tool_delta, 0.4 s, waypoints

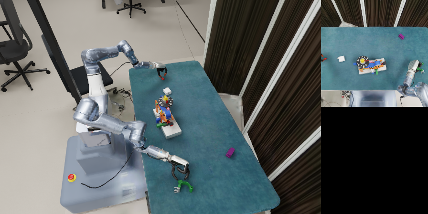R 108 1097 430, 2 81 -59, 100 3 8, 39, tips -23 95 111, -39 127 134, -34 77 77, -48 82 64, -65 80 58. L 13 1101 1349, 28 90 -32, 75 0 66, 32, tips -5 98 118, 12 121 146, 13 82 71, 32 78 72, 49 80 66. Camera 1142, -1 75 67, 100 1 0

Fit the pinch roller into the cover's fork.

R509500520501500499505t500500499i500499500m500500500 L505500520501500502507t500500499i500500500
